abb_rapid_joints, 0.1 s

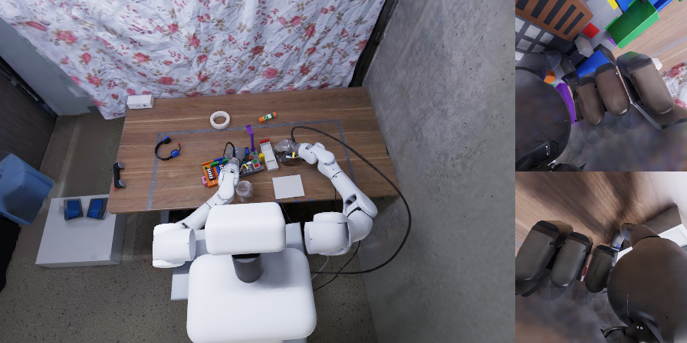R joints -36 -45 -35 -86 -39 18 28, 564 -152 17, -4 17 -99, -97 -23 0, 0, tips -38 -151 229, -39 -159 232, -20 -140 138, -1 -142 133, 16 -149 128. L joints 45 22 49 -103 78 37 -31, 551 24 33, 12 1 -99, 95 28 12, 0, tips -75 158 207, -77 168 212, -43 152 124, -25 150 119, -8 162 112. Camera -192 -21 1305, 47 -1 -88, -6 -100 -1
T_ROB_R: MoveAbsJ [-35.5,-45.4,-34.8,-85.8,-39.5,17.7,27.8], vmax, fine, tool0;
T_ROB_R: g_MoveTo 0.0;
T_ROB_R: Set_thumb [-37.6,-151.1,228.6];
T_ROB_R: Set_index [-38.6,-158.6,231.9];
T_ROB_R: Set_middle [-19.6,-139.9,137.9];
T_ROB_R: Set_ring [-0.9,-141.7,133.2];
T_ROB_R: Set_little [16.2,-149.3,128.0];
T_ROB_L: MoveAbsJ [44.8,22.3,48.7,-103.1,77.6,37.4,-31.1], vmax, fine, tool0;
T_ROB_L: g_MoveTo 0.0;
T_ROB_L: Set_thumb [-74.6,157.6,206.6];
T_ROB_L: Set_index [-76.5,168.4,212.3];
T_ROB_L: Set_middle [-42.8,152.1,124.2];
T_ROB_L: Set_ring [-25.1,150.2,118.7];
T_ROB_L: Set_little [-8.5,161.7,111.5];

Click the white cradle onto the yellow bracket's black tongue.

T_ROB_R: MoveAbsJ [-35.4,-45.5,-34.8,-85.5,-39.4,18.0,27.6], vmax, fine, tool0;
T_ROB_R: Set_thumb [-37.7,-150.8,228.9];
T_ROB_R: Set_index [-38.6,-158.6,231.8];
T_ROB_R: Set_ring [-0.9,-141.7,133.1];
T_ROB_L: MoveAbsJ [44.9,22.3,48.8,-102.5,77.2,37.3,-31.5], vmax, fine, tool0;
T_ROB_L: Set_thumb [-74.9,157.2,206.9];
T_ROB_L: Set_index [-76.4,168.0,212.1];
T_ROB_L: Set_little [-8.5,161.8,111.5];
